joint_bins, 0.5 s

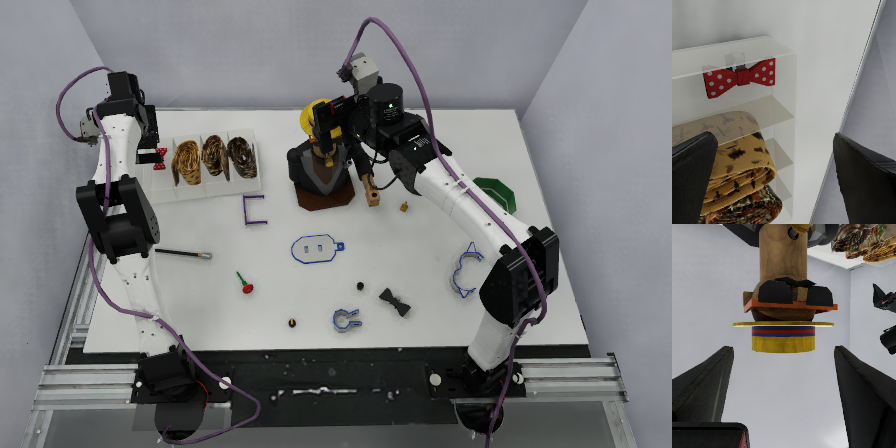R joints 33 101 97 -14 -1 0, 454 -12 305, 80 52 -31, -55 84 0, 92. L joints 13 134 126 -50 -13 -87, 567 443 110, 44 34 -83, 85 14 51, 85. Camera -170 17 962, 50 -3 -87, -2 -100 3

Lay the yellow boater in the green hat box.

128 142 142 128 128 128 255 128 128 128 128 128 128 240
